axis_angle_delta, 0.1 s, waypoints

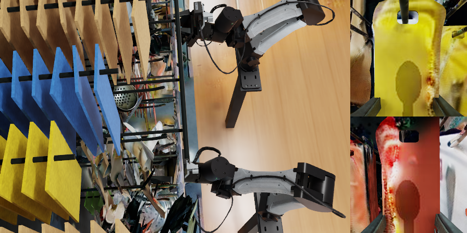R 304 -251 772, 93 0 37, 0 -100 -1, 43. L 384 212 782, 93 -1 37, -1 -100 0, 43. Camera 327 534 1895, -2 -39 -92, -100 6 0

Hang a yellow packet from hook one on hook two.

right position: 0.0 0.0 0.0; rotation: -0.71 -0.15 -0.69 0.6; gripper: 0.0
left position: -0.8 0.0 0.0; rotation: -0.24 -0.22 0.95 0.7; gripper: 0.0
